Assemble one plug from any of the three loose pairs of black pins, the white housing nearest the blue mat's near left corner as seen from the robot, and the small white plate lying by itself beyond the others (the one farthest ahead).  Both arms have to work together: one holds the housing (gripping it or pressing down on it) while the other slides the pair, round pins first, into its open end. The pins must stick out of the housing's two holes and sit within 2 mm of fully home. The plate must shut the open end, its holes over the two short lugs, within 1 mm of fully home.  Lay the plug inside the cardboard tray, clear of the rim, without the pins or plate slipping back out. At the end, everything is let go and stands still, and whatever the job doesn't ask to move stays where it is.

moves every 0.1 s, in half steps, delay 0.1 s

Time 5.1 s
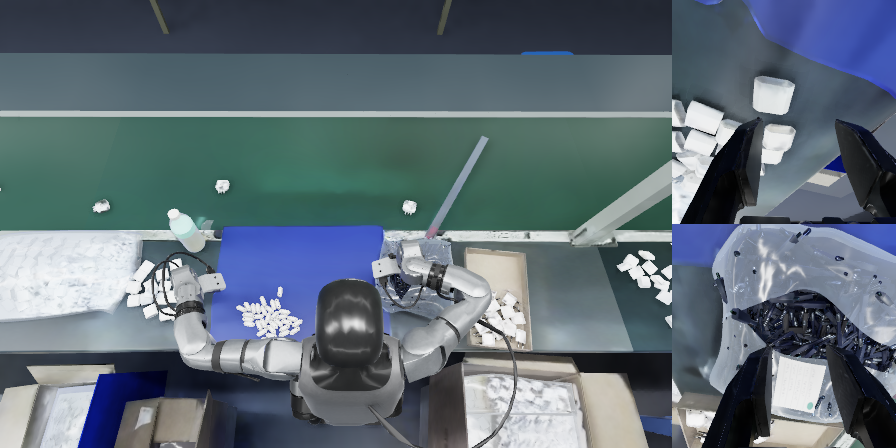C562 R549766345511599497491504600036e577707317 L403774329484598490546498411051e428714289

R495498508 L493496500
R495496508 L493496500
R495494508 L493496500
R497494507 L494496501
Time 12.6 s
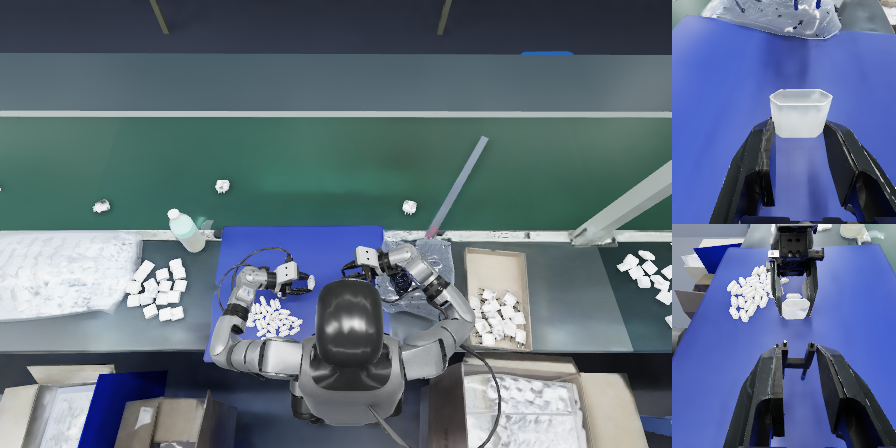C562 R502749344411545490491504599023e573729309 L491767344589544507510496401032e439736293

R482480509503502517490 L538488505504502483490
R481482507502502515490 L537488503504502483490
R478480506503502517490 L541486505505502481490
R483482506502502515490 L535486504505504485490
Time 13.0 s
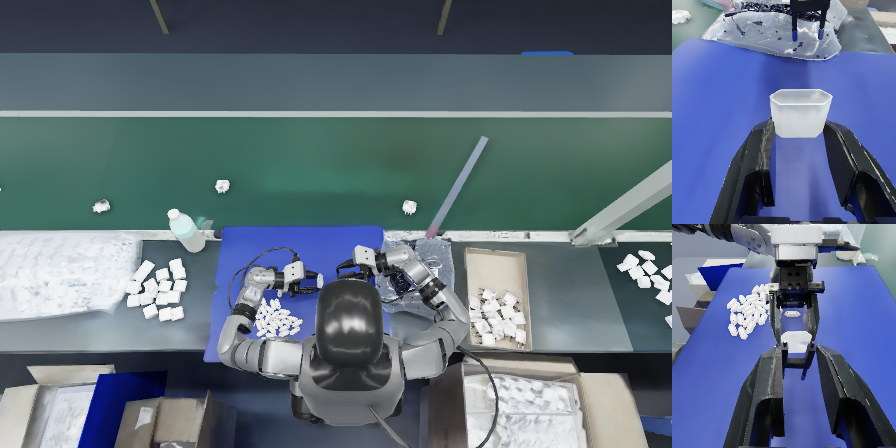C562 R499748344408539490491503600023e571731309 L495766344592538507510496401032e441739294

R485482507503502512490 L530486503503502486490
R487484506503502512490 L527488502504502488490
R487484506503502512490 L527488502504502488490
R487484506503502512490 L527488502504502488490
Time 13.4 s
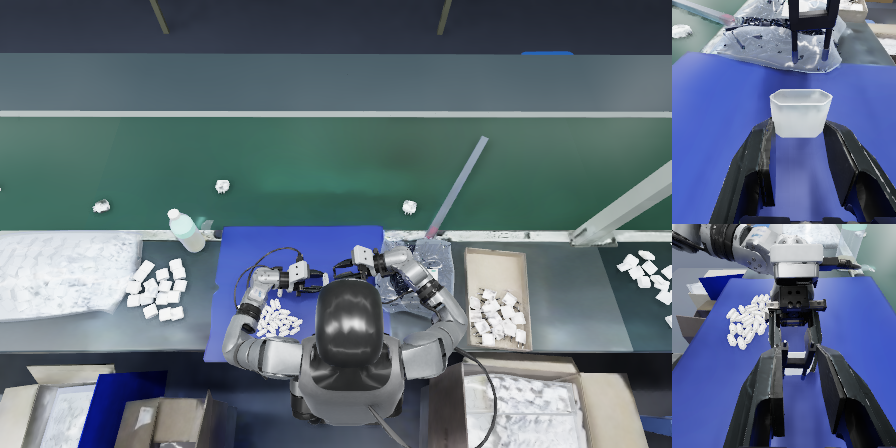C562 R498747344406533490491503600023e570733308 L499765345594533507509497400032e444741295

R487484506502502511490 L525488503504502488490
R490484506503502508490 L520488502504502491490
R493486507503502505490 L514490500503502493490
R494486506 L511490498
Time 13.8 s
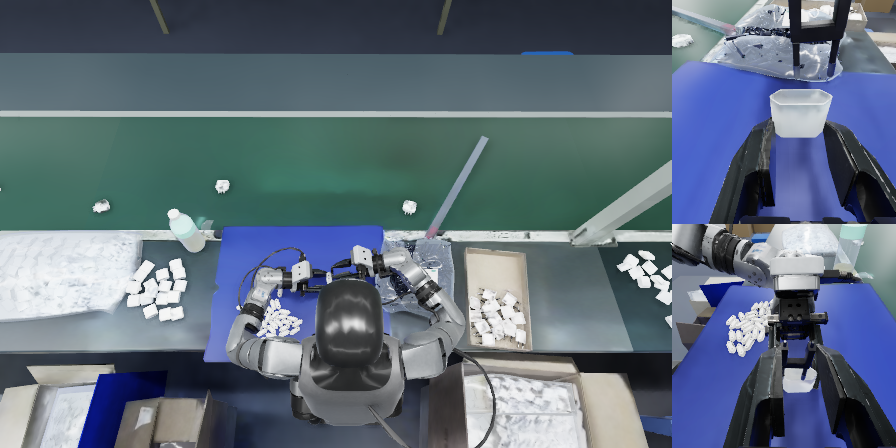C562 R497747344405531491491503600023e569734308 L500765345595531508509497400032e445742295

R496488505 L509490499
R496488505 L509490499
R496488505 L509490499
R495488503 L509492499
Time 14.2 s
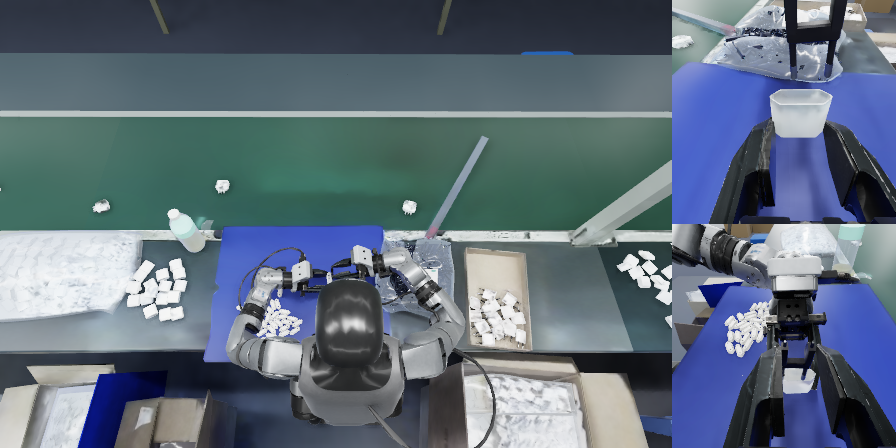C562 R497747344405531492492503600023e569734308 L501765345595530507509497400032e445742295

R497490502 L507492500
R498494501 L504494500
L503496501
hold
